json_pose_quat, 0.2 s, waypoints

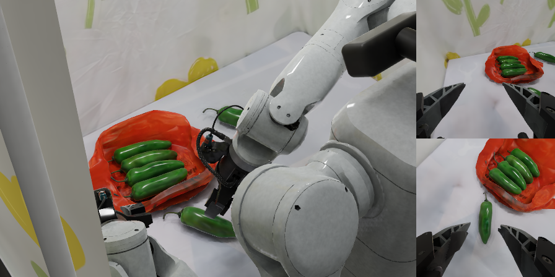R 287 84 92, 30 23 -93, 53 -85 -4, 61. L 358 296 141, 78 -23 -58, -29 -96 -2, 79. Camera -296 558 1035, 55 -43 -71, -61 -79 0
{"right": {"position": [0.287, 0.084, 0.092], "rotation": [0.069, -0.945, -0.265, -0.180], "gripper": 0.061}, "left": {"position": [0.358, 0.296, 0.141], "rotation": [0.059, 0.878, -0.134, 0.456], "gripper": 0.079}}

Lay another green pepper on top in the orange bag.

{"right": {"position": [0.286, 0.084, 0.091], "rotation": [0.069, -0.945, -0.264, -0.179], "gripper": 0.062}}
